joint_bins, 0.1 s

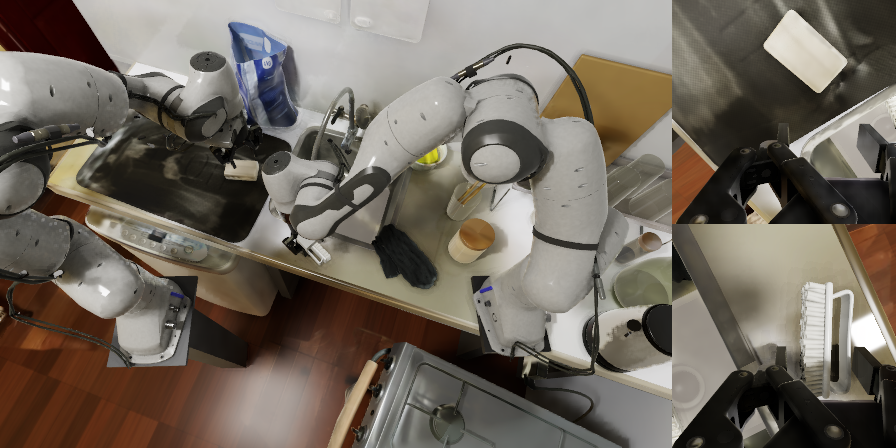R joints 44 36 28 -112 -13 131 35, 156 55 22, -19 -17 -97, -68 73 1, 60. L joints -38 -7 5 -148 1 141 113, 367 239 151, 0 0 -100, 55 -84 0, 62. Camera -245 -2 1070, 41 -1 -91, -2 -100 0

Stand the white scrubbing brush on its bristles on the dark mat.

128 128 128 128 128 129 128 54 128 128 128 128 128 128 128 177
